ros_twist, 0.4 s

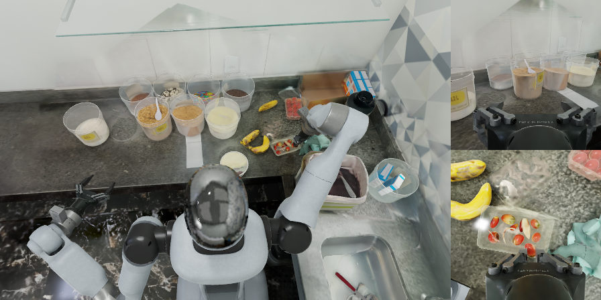R 502 -408 228, 15 7 -99, 42 -91 0, 14. L 301 462 371, 89 -38 -26, -40 -92 -1, 102. Camera -187 -7 1390, 50 -3 -86, -6 -100 0

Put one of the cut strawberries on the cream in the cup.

right_twist: {linear: {x: -0.052, y: 0.215, z: 0.105}, angular: {x: -0.01, y: 0.00, z: 0.51}}
right_gripper: {position: 0.013}
left_twist: {linear: {x: 0.000, y: 0.000, z: 0.000}, angular: {x: 0.00, y: 0.00, z: 0.00}}
left_gripper: {position: 0.102}
